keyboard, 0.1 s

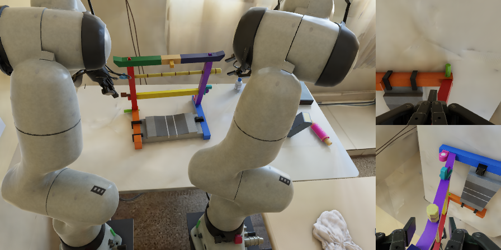R 208 623 886, -76 61 21, 17 50 -85, 53. L -256 775 856, 38 92 7, -19 1 98, 0. Camera 922, 5 74 67, 100 -7 0

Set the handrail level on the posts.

R> x1
